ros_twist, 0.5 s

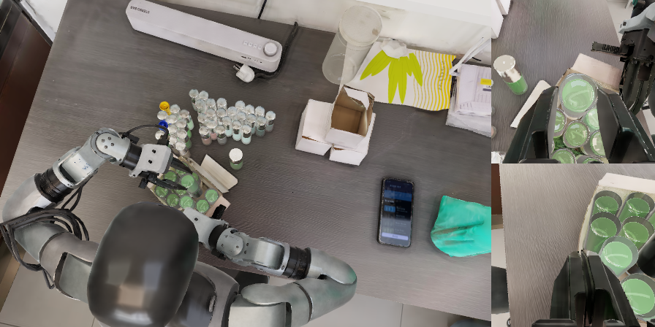R 131 49 98, 21 81 -55, 97 -25 0, 0. L 203 55 166, -9 -84 -53, -100 7 7, 29. Camera 81 -98 975, 22 5 -97, 23 -97 0

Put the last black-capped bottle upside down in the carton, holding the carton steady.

right_twist: {linear: {x: 0.000, y: 0.000, z: 0.000}, angular: {x: 0.00, y: 0.00, z: 0.00}}
right_gripper: {position: 0.000}
left_twist: {linear: {x: -0.015, y: -0.026, z: -0.059}, angular: {x: 0.22, y: -0.12, z: 0.00}}
left_gripper: {position: 0.009}
